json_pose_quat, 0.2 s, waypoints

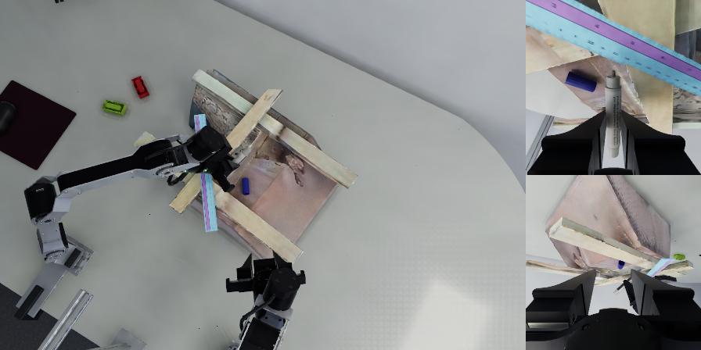R 235 -201 249, 58 44 -69, -59 81 1, 47. L 401 -23 217, 48 -38 -80, 48 87 -12, 15. Camera 119 -276 1290, 26 16 -95, 50 -86 -1
{"right": {"position": [0.235, -0.201, 0.249], "rotation": [0.375, -0.285, 0.873, 0.127], "gripper": 0.047}, "left": {"position": [0.401, -0.023, 0.217], "rotation": [0.290, 0.218, 0.922, -0.135], "gripper": 0.015}}

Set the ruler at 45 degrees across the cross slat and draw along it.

{"right": {"position": [0.229, -0.238, 0.265], "rotation": [0.393, -0.272, 0.870, 0.120], "gripper": 0.048}, "left": {"position": [0.410, -0.029, 0.225], "rotation": [0.274, 0.202, 0.935, -0.101], "gripper": 0.000}}
